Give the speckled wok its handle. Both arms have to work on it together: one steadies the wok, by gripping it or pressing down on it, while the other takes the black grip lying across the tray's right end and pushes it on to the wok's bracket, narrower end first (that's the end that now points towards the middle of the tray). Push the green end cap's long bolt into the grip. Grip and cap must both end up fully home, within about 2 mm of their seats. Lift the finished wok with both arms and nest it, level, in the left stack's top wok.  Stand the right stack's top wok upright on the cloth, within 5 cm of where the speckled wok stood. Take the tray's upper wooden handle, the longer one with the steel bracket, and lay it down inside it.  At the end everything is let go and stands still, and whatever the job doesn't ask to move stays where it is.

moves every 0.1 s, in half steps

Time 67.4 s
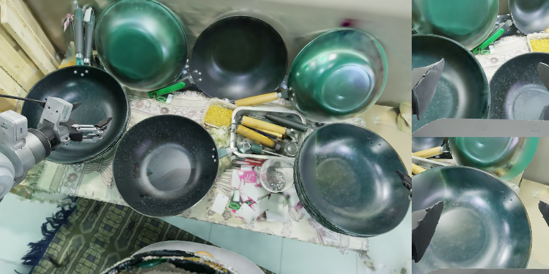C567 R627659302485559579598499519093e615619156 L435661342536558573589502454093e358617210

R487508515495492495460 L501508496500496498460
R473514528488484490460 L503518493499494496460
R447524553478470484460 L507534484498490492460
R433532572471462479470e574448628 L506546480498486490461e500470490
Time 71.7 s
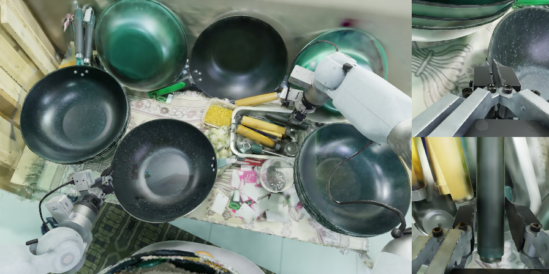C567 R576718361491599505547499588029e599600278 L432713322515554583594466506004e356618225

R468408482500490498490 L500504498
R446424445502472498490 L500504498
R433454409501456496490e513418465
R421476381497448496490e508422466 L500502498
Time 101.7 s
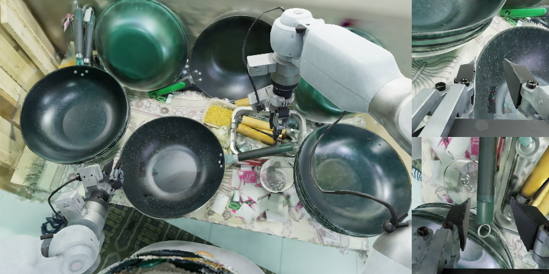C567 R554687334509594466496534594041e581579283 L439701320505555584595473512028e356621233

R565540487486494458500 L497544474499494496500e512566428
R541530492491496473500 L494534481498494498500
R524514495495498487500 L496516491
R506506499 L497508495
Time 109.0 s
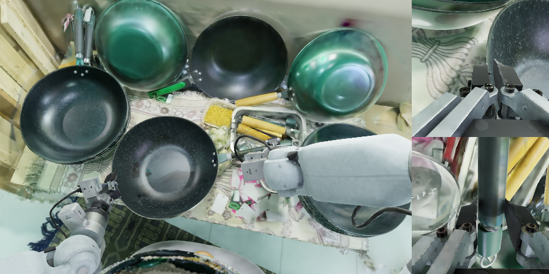C567 R553703330512586550479453586025e585560270 L434714318503555584595471515006e358630221

R503498504e478486502 L496500501
R499496504
R498498502
R499498504
hold
R500498500489504498490
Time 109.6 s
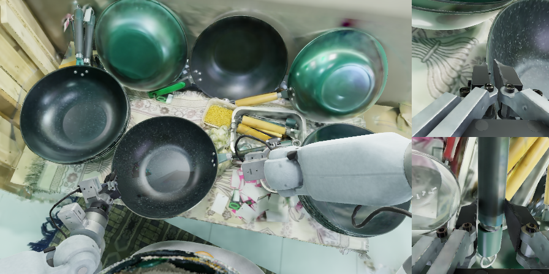C567 R553703330513587548479455587025e582558270 L434714318503555584595471515006e358630221

R500500500479506498490
R500498502462510495490
R502498500448514494490
R497496505442516493490
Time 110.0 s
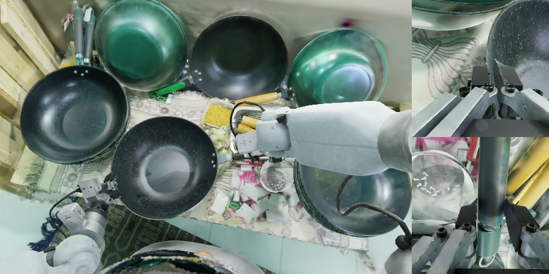C567 R553703328518597517486486598025e572557274 L433714318503555584595471515007e358630221

R495500507440516494490e458556557
R492502510450514496490e483574556
R487506509461514498490
R479506508477508498490
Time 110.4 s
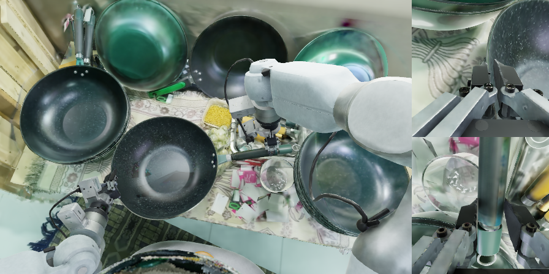C567 R551704327522596481496521598025e565568283 L433714318503555584595471516007e358630221

R475508507490502500490e508542521
R487504505496500501516e522528508
R488504502499502504516
R492502502500500502512
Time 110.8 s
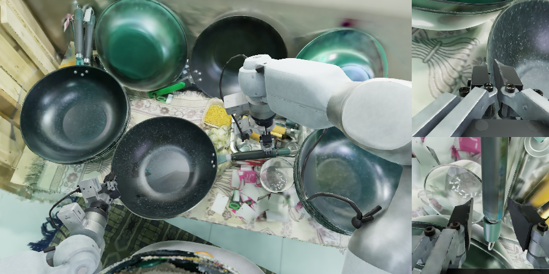C567 R549704328522595478497524597037e566572286 L433714318503555584595471516007e358630221

R498500500
hold
hold
hold
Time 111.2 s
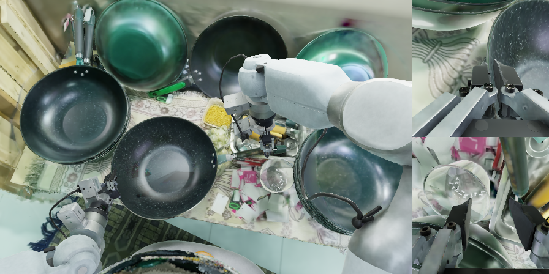C567 R549704328522595478496524597039e567572285 L433714318503555584595471516007e358630221

R498502502513496502500
R501502504525494501500
R501498496545488503500
R499498496564482506500e603464435
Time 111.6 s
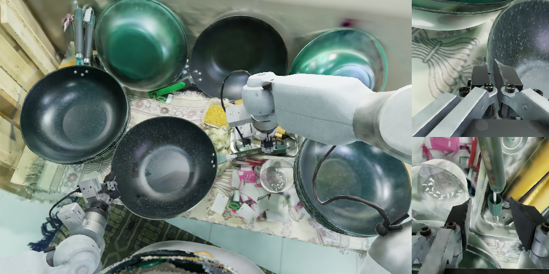C567 R550704333521598508490494599039e576567279 L433714318503555584595471516007e358630221

R496498478565478508500e606484436
R489502474563478508500
R493504473546484505500
R494510471527488505500e507500496
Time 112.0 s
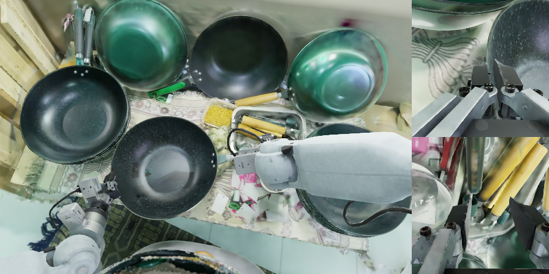C567 R549703332512586550480453586039e592567270 L433714318503555584595471516007e358630221

R499506486512494500471e488492502
R504504489502498498471
R502500498500500500479
R502500498500500500493
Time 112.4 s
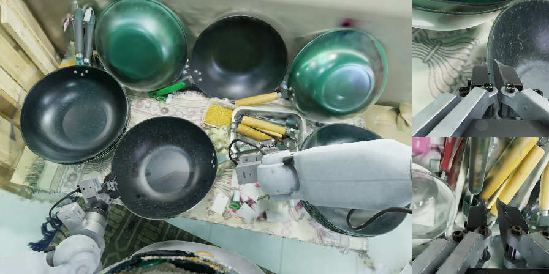C567 R549704330512584553478450584011e591566271 L433714318503555584595471516007e358630221

hold
hold
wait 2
R506498501
R510498500
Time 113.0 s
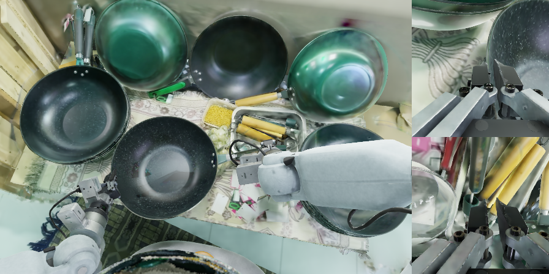C567 R550704330512584553478450584011e590566270 L433714318503555584595471516007e358630221

R512496500e465468501
R512496500e454460503
R515494505
R513498502
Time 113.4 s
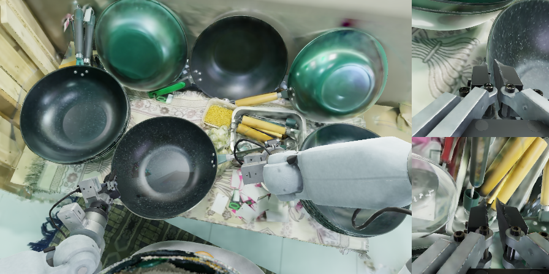C567 R552703330512584553478450584011e586561270 L433714318503555584595471516007e358630221

R506498501e478484502
Re476486503
hold
hold
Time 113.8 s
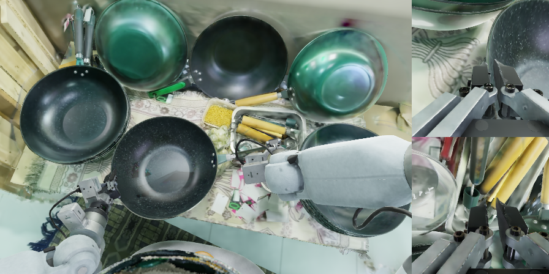C567 R553703330512584553478450584011e583559270 L433714318503555584595471516007e358630221

hold
hold
R497504505489498506531
R495508507478494511532
R500508520461490518523
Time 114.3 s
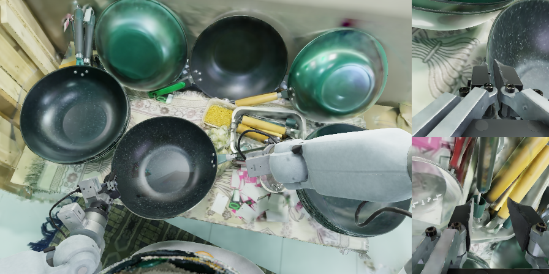C567 R550705329503592539478462590037e583559270 L433714318503555584595472516007e358630221

R498516523446486527508
R507512544441484530500e529566533
R507520544433484532500e529620564
R503520548437486533500
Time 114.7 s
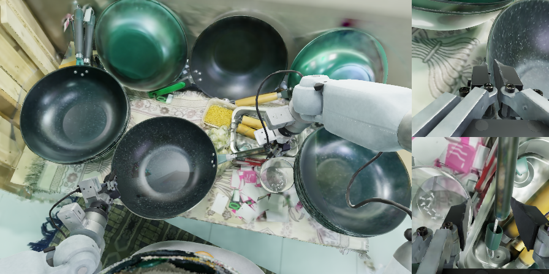C567 R549709329482598495470499595042e586569276 L433714318503555584595471516007e358630221

R502520551443488530500
R505518544461492520500
R504516540476494513500
R505508524489498506500
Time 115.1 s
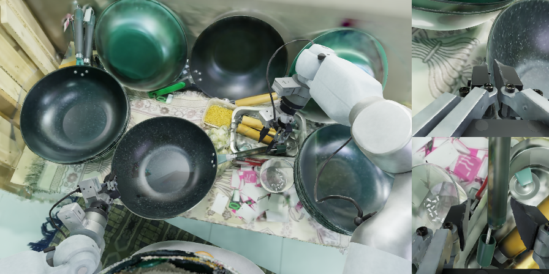C567 R548712335467586460460525588042e580599289 L433714318503555584595471516007e358630221

R501506516e499530504
R501498506
hold
hold
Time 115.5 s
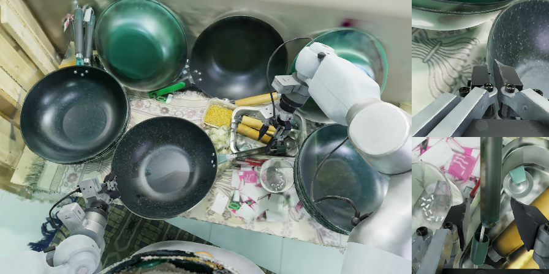C567 R548712336467586461460525588042e580602289 L433714318503555584595471516007e358630221

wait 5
R497514496498500502493
R495526493498500502493
R492534489498498502495
R488536490
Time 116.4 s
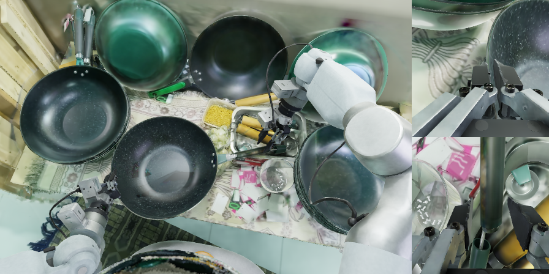C567 R548717335466585460460525588036e580606290 L433714318503555584595471516007e358630221

R488532490
R489524488
R495512493500498500474
R497506495500500500474
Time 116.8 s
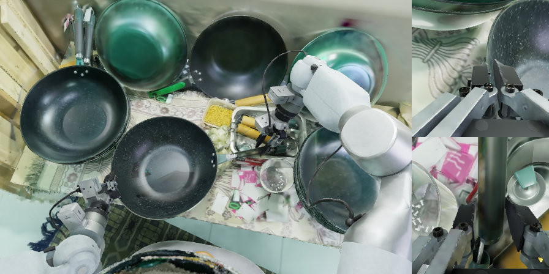C567 R546721333466585460459525588027e579607290 L433714318503555584595471516007e358630221

R498502498500500500482
R498502500500500500486
R498502500500500500486
R498502500500500500486
hold
R504492501505500493490
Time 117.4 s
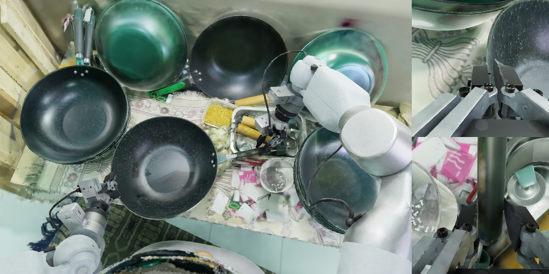C567 R546721333466586460460525588025e579606290 L433714318503555584595471516007e358630221

R511482504511500484490
R515472505514498477490
R519468502516498477490
R517466503524500479490e523414471 Le502504481
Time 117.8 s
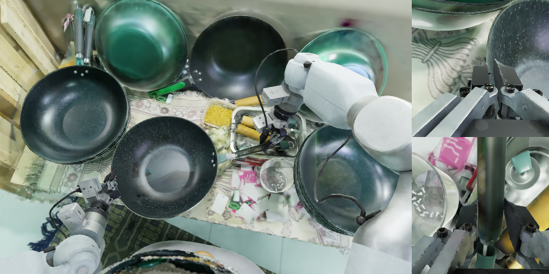C567 R550717336481594472464520591025e580591287 L433714318503555584595471515006e358630220

R515464501531498482490e535412460 Le504506479
R508460498537498489490
R506462499541496490490
R511468496545496491490 L499502496
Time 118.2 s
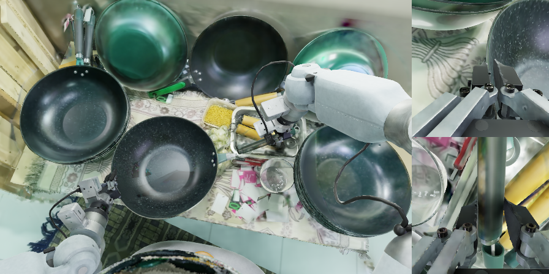C567 R553710339492600502464495593025e587574277 L433714318503555584595471515006e359631218

R505472495548494495490 L501502494500496500495
R501476494551494500490e564468432 L502502487500492500495e515532462
R497480496554494504490e573492435 L504500487500490500495e519538460
R491484494553494508490 L505500485500488498495
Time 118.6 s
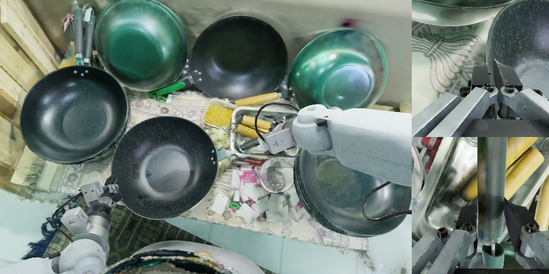C567 R555705343492590542461458582025e599569265 L434714315498554584594472520006e362636213

R489486494553494508490 L507500482500488498495
R491492498553496510490 L505500485500488498495
R489498494551496512490 L506500487498490500495
R492504491537498511490 L504500489498492500495
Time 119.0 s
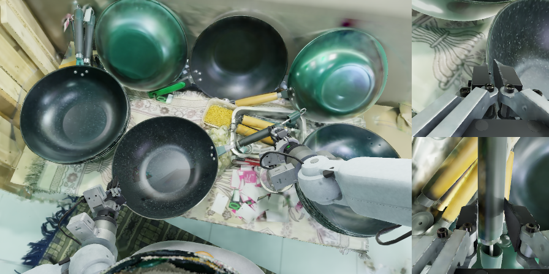C567 R553702344484566574462427557025e610578260 L435714312492555583592471528006e365643208

R496506493524500508490 L502502491500494500495
R498500500513500504490 L501502496
hold
R500496502
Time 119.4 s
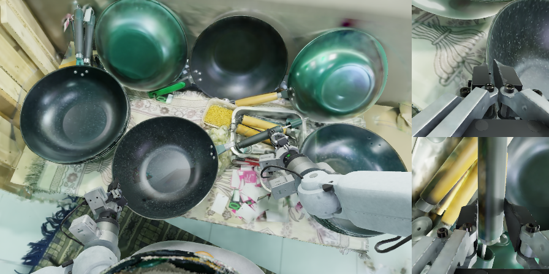C567 R553703343483560578464422551025e613583259 L435714311490555583591471529006e367645206

R500496502
R500496502
R498496502
hold
hold
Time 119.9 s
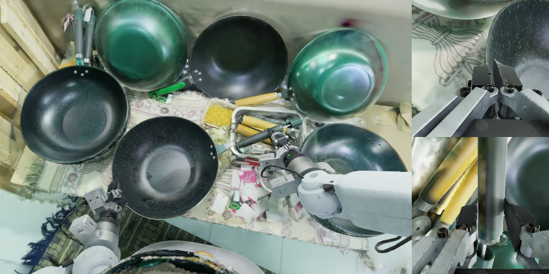C567 R553702344483559579464422551025e613584259 L435714311490555583591471530006e367645206

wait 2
R497500505507500503490
R494500511513498504490
R493508507511498502490
R489508504509498502490
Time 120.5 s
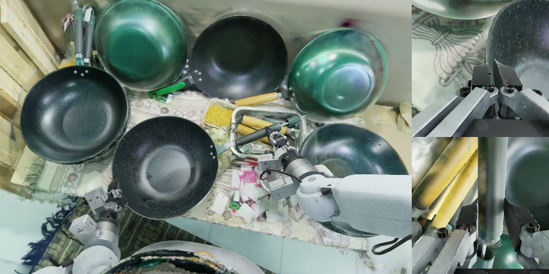C567 R551702345480553583465417544025e614587260 L435714311490555583591471529006e367645206

R481508498
R476510492e481504526
R470510492e474500532
R469512490
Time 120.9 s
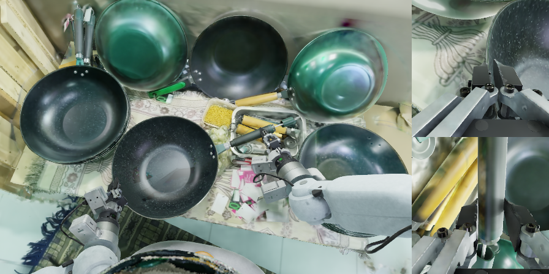C567 R546703345480551583465417543025e611589264 L435714311490555583591471530006e367645206

R471512489
R474510491
R476508491e476502525
R471510487e471498530
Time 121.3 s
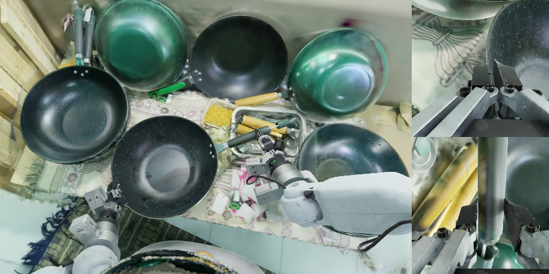C567 R543704344481551584466416543025e608591268 L435714311490555583591472530006e367645206

R475508487
R484508489
R484508489
R484508489
R484508489
R484508489
R484508489
R484508489
R490504492498498500490
R497500496
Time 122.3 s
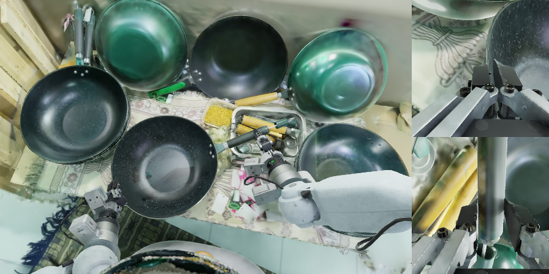C567 R542704344481551584465416542025e607590269 L435714311490555583591472530006e367645206

R504498499500500500490
R511496502e484480509
R511498502e482480512
R507498503
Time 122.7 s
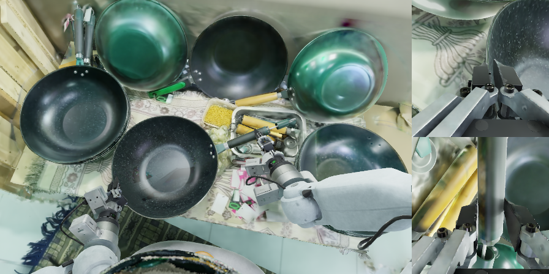C567 R543704344480551584465416543025e605588270 L435714311490555583591472529006e367645206

R505498503
R505498503
R505498503
R505500503
R503500504
R503500504
R494502499
R483504495
R478506494
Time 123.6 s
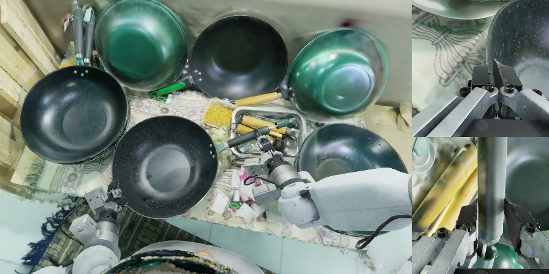C567 R543704344482550585465416542025e604588271 L435714311490555583591471530006e367645206

R478508492e469494527
R486504493e464480523
R495502495
R499502494
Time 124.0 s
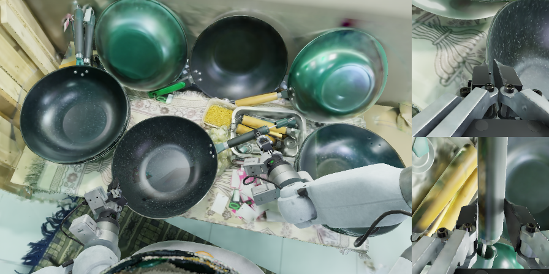C567 R542704344482550585465416542025e599586274 L435714311490555583591471530006e367645206

R501500496
R499500496498498502514e480484510
R497502496498500500514e480486512
R495502497498498498511
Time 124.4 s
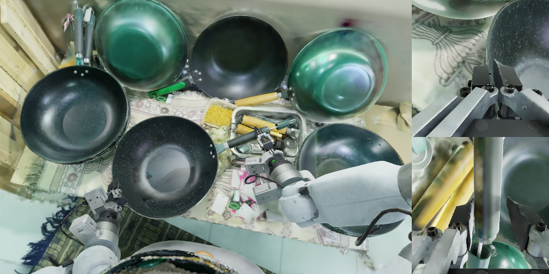C567 R543703345482550585465416542035e597584275 L435714311490555583591471530006e367645206

R495506493
R493506493
R493506493
R495506493
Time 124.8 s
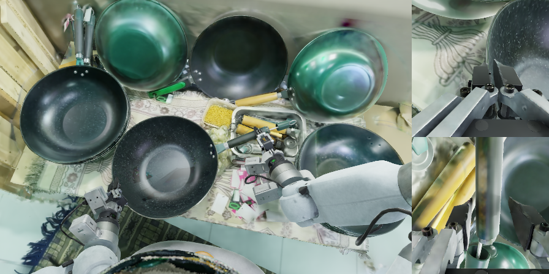C567 R543704344481551584465416542037e597583275 L435714311490555583591471530006e367645206

R497504495
R497502496
hold
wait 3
R505494495498510492500
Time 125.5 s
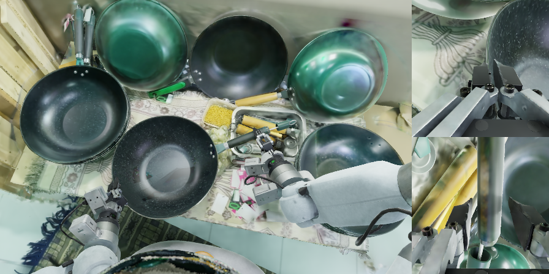C567 R543704344483551584465417544037e595582276 L435714311490555583591471530006e367645206

R510490490495520485500
R517476484483528477500e402424530
R534464485471536469500e334368529
R559460511457520480500
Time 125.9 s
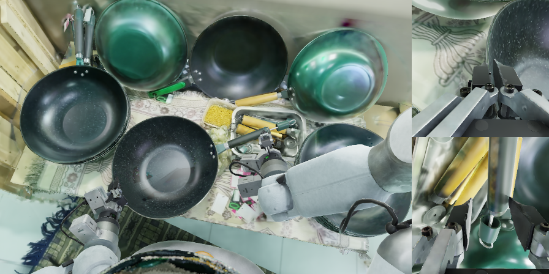C567 R549702340509568573464434566038e579568279 L435714311490555583591471529006e367645206

R578468535447506502500
R596480550465510509500
R583496549484512509500e562502472
R539514533495506507500e566532493
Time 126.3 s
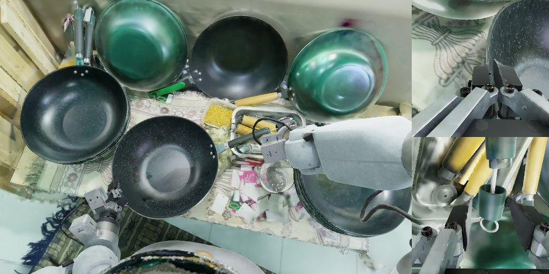C567 R563701346508583555470449581038e579557271 L435714311490555583591471529006e367645206

R513520526
R501516514
R502506510
R501500506500500500472e518510497
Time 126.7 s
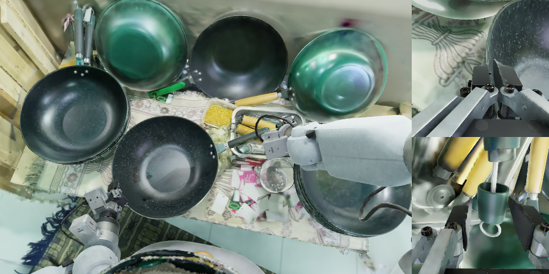C567 R564704349508583555471449581034e583560272 L435714311490555583591471529006e367645206

R499500504500500500472e518508497
R501498504502502502480
R501498504502502500482
R503498504500500500482
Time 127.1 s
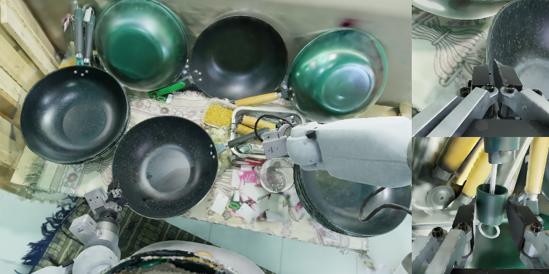C567 R564704349507583555472449581029e584561271 L435714311490555583591471529006e367645206

R501498504500500500482
R500498500489502494490
R500496498477504486490
R493492497457504476490
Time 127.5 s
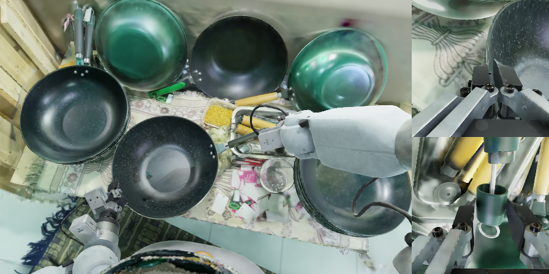C567 R564704348515589543470463588029e577561274 L435714311490555583591471529006e367645206

R491490496439506469490e414514548
R486490501433506470490e423554562
R486498503430510475490
R485500507447508482490
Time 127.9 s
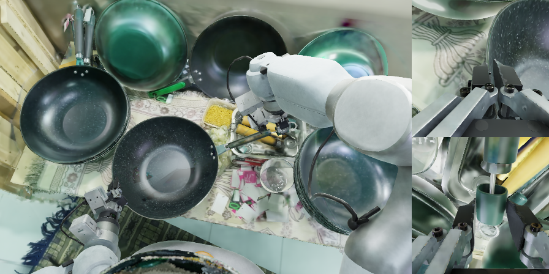C567 R563703345535594496473514595029e562569285 L435714311490555583591471529006e367645206

R488502513465506489490e497600545
R494502509485504495514e513558522
R494502509498504502512
R498498500500500502509
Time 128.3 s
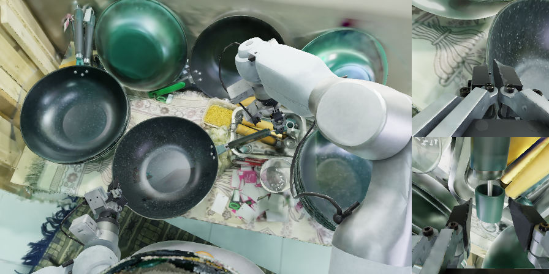C567 R561703346538591486476525594038e561580290 L435714311490555583591471530006e367645206

hold
hold
hold
hold
R500500502513498504500
